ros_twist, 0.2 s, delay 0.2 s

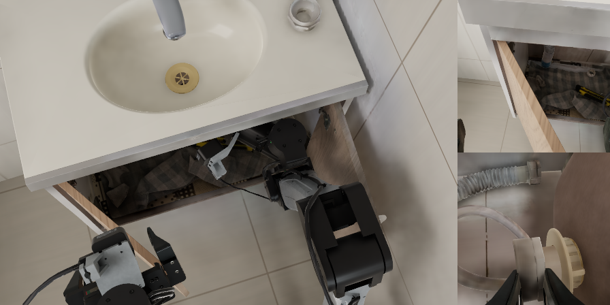R 450 18 321, 65 75 13, -8 -10 99, 18. L 189 176 459, 83 17 -53, 21 -98 2, 98. Camera 43 52 1245, 31 -7 -95, -22 -98 0

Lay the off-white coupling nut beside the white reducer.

right_twist: {linear: {x: -0.026, y: 0.013, z: 0.000}, angular: {x: -0.02, y: 0.06, z: -0.58}}
right_gripper: {position: 0.005}
left_twist: {linear: {x: 0.000, y: 0.000, z: 0.000}, angular: {x: 0.00, y: 0.00, z: 0.00}}
left_gripper: {position: 0.098}
